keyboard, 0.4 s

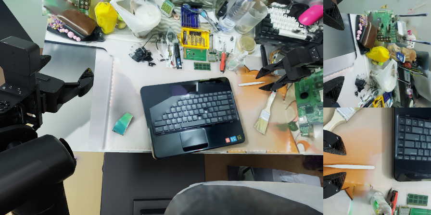R 522 675 277, -30 95 -8, -21 1 98, 35. L -127 529 234, 22 59 77, 97 -2 -26, 92. Camera 707, 19 95 23, 98 -20 0

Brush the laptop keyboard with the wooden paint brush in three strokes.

R> d20 r12 s15 q16 z25
